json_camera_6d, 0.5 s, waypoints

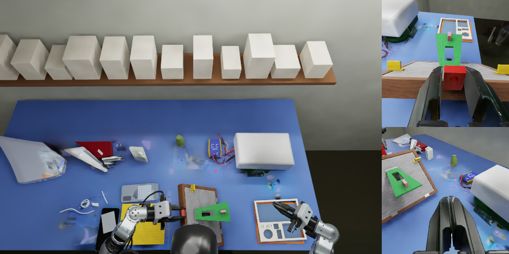R 298 272 863, -79 -40 47, 59 -71 38, 0. L -28 307 875, 94 9 33, 9 87 -49, 22. Camera 1095, -1 -46 -89
{"right": {"position": [0.298, 0.272, 0.863], "rotation": [-0.185, -0.580, -0.794, 0.589, -0.712, 0.382], "gripper": 0.000}, "left": {"position": [-0.028, 0.307, 0.875], "rotation": [0.335, -0.487, -0.807, 0.089, 0.869, -0.487], "gripper": 0.022}}

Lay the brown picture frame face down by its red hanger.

{"right": {"position": [0.298, 0.272, 0.863], "rotation": [-0.185, -0.580, -0.794, 0.589, -0.712, 0.382], "gripper": 0.000}, "left": {"position": [-0.073, 0.332, 0.941], "rotation": [0.295, -0.466, -0.834, 0.030, 0.877, -0.479], "gripper": 0.000}}
